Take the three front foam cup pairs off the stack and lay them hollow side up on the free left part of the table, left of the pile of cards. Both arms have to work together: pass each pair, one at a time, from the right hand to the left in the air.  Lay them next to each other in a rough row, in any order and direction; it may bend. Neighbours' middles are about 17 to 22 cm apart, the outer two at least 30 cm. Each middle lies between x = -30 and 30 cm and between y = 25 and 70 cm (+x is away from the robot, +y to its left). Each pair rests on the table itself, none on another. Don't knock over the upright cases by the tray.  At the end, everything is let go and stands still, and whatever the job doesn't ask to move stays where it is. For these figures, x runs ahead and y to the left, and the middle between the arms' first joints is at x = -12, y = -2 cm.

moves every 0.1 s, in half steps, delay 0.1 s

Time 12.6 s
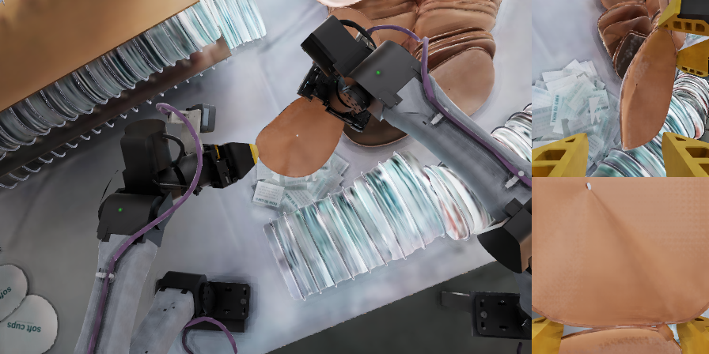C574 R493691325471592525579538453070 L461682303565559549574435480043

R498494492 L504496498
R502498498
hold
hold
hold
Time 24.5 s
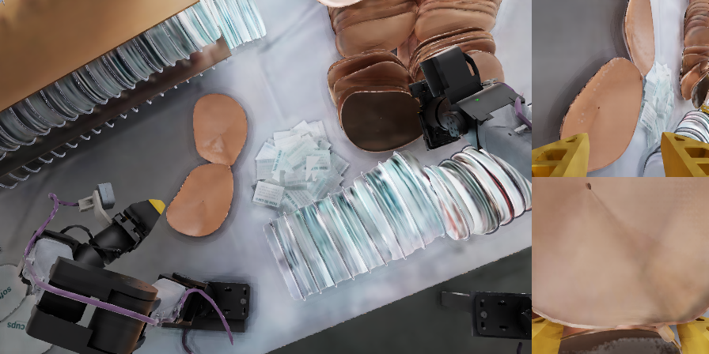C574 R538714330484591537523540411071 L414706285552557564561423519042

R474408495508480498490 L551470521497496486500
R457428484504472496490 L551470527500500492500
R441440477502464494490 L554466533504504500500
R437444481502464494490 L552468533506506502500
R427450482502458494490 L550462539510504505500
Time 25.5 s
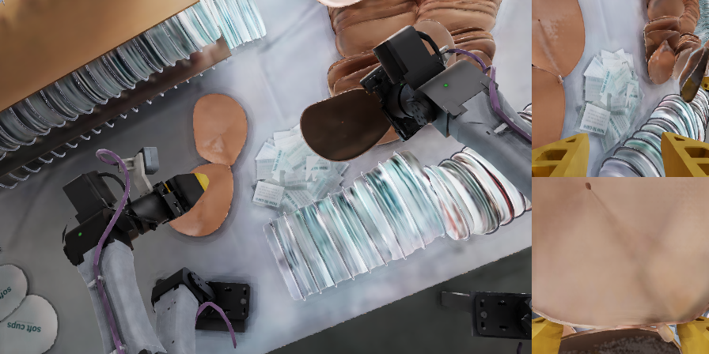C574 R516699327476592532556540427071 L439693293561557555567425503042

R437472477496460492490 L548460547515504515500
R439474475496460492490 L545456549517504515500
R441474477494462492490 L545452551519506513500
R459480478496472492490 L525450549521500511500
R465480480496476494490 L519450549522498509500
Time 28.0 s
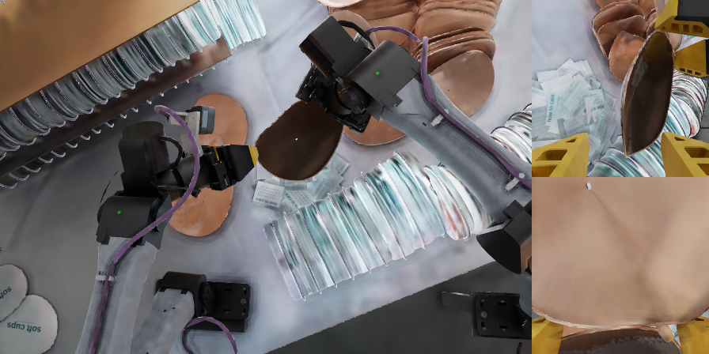C574 R493690324470593523580538453071 L461682302566557549573434479042

hold
L498504498
L498504498
L500504498
L500504496
L500504496
L500504498
L500504496
L500504496
L500504496
L502502496
L502502496
L500502496
L500504498
hold
L509506513504500500500
L516508529508496500500
L528520536506496500500
L534530536502496500500
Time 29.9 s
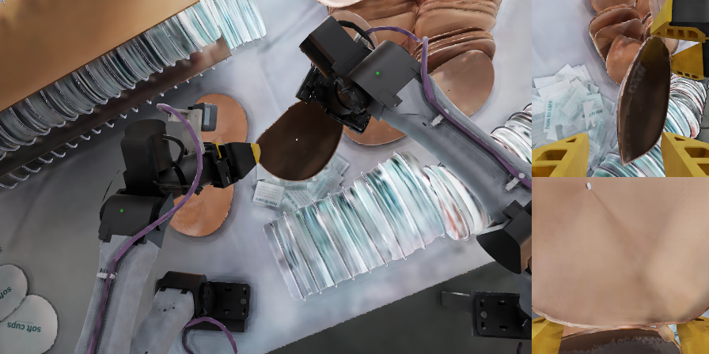C574 R493690324470593523580538453071 L463683304567557548572435477042

L530532534
L526528529502494500500
L519522523502494502500
L513518519500496502500
L505512516500494500460
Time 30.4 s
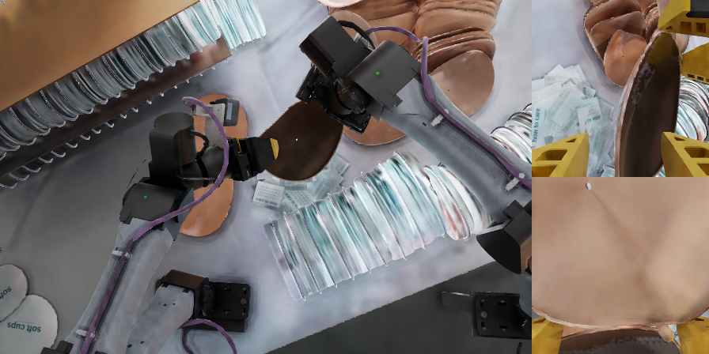C574 R493690324470593523580538453071 L469688307567558546572435477042

L501508514502494500460
L499506510502494500481
L504502508
L504502508
L504502508
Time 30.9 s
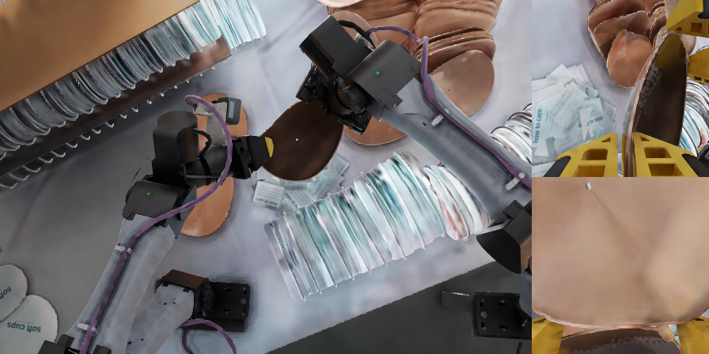C574 R493690324470593523580537453071 L469689307566559546573435479005

R500498500500500500523 L502500508
R500494498498500500523 L502500506
R502478492498500502516 L502500504
R503460488 L504500498
R517452481
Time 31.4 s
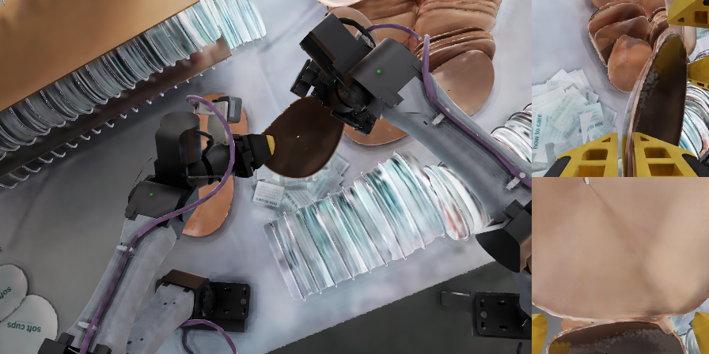C574 R493688325469592525579539454092 L470689308566558548573435478005

R525446477
R527466483496504498500 L485508479494504498497
R526484493498510500500 L472516460490510497497
R532502500498514502500 L453524441488512495497
R536504502500518502500 L442522429488512495497
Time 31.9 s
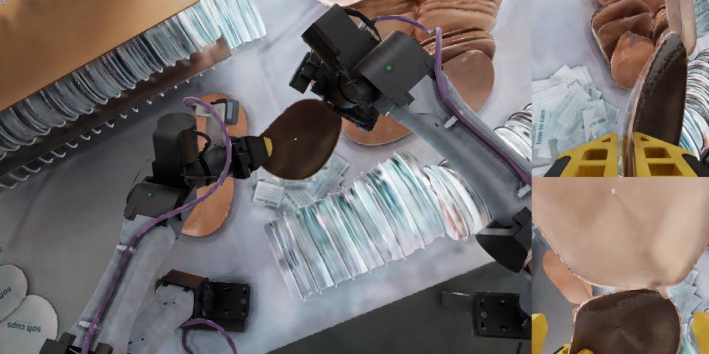C574 R494684323469592523579538452092 L466692307566559547573434481004

R536488508506520508500 L442520423490514493497
R541470516511524513500 L442518423490512493497
R549468521513526513500 L440520425490512493497
R551474521513528513500 L438518425492510494497
R539476518511522511500 L466512434494512494497
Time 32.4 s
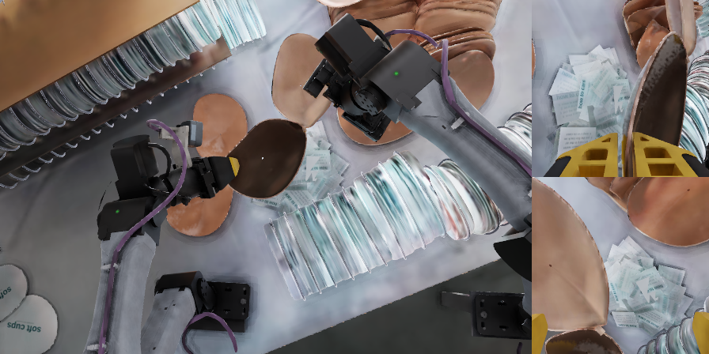C574 R500688323470592525572539443092 L448696299564560548573433487004

R545482518510524509500 L469510436494512492497
R551486521512528509500 L465510440492510492497
R557488517510528507500 L459508446493504490497
R563488519512530509500 L457502446493506490497
R563488523514532509500 L457494446497508490497
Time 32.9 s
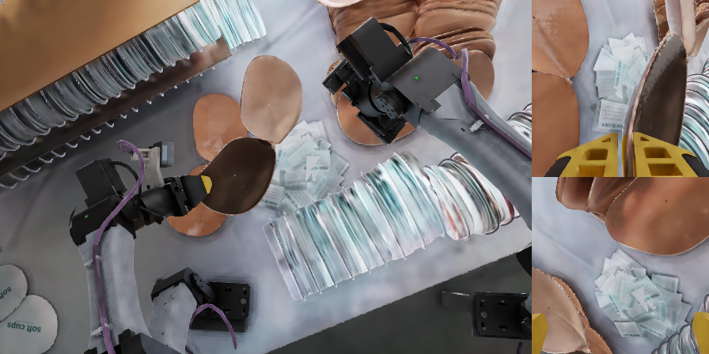C574 R506691324470592527563540434092 L436701293561563548574433493004

R557488519512530507500 L468486456499510490497
R555486523514530507500 L471486452499510488497
R555488523514530505500 L465488450497508488497
R561492519512530505500 L453492447493502488497
R565490522512532505500 L451496443491498487497
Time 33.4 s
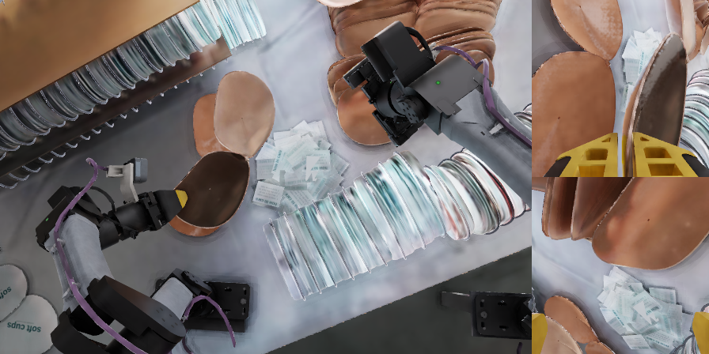C574 R514695326472591531552542425092 L421705287560563550573432498004

R563490521514530505500 L455494441491498487497
R561490519514530503500 L455494439491496483497
R551486517514526503500 L475486451493498484497
R551486519514526503500 L479484449493496482497
R555488519514526503500 L475482445495492478497
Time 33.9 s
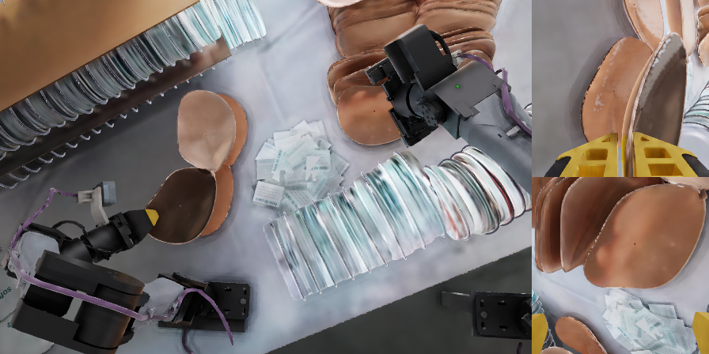C574 R521698328473590535540543419092 L407709280555565553574433506005

R561492517512530503500 L463486440495486476497
R553488517512526501500 L481482451495490476497
R551492519514524503500 L487478453497490476497
R551496523516522503500 L483476449499486474497
R557504525516524503500 L471478442500480470497
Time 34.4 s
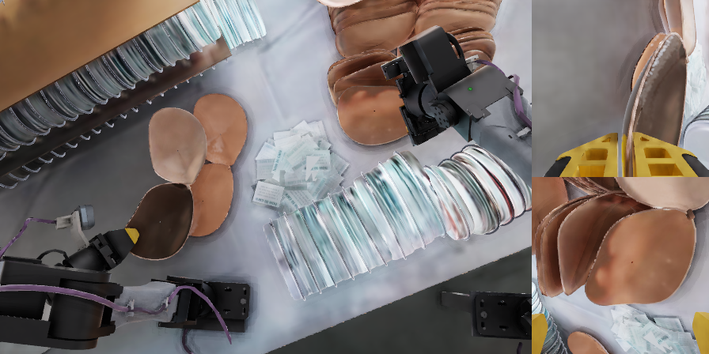C574 R527701329476589538530545416092 L394713270548565559571432518005

R547494525516520503500 L486476455502486470497
R539502520516516501500 L488474459504488472497
R533510518514512499500 L484474459504484472497
R533520514510512497500 L474476455506480470497
R533516516510512497500 L482474461506482470497
